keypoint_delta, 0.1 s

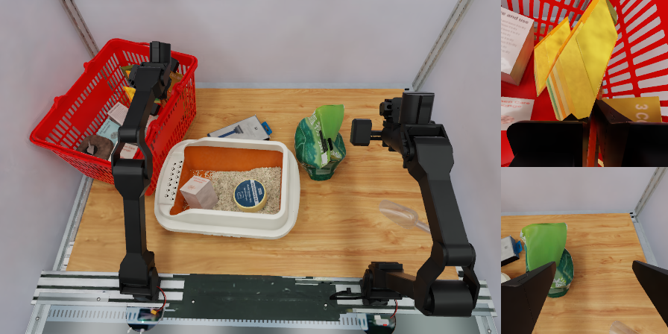R 320 674 506, 3 67 75, 100 0 -4, 86. L -321 784 765, -32 73 60, 42 -46 79, 1. Camera 945, -2 86 51, 100 2 0

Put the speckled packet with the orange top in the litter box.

R500500500500501500500501500 L500500500498502496502498503
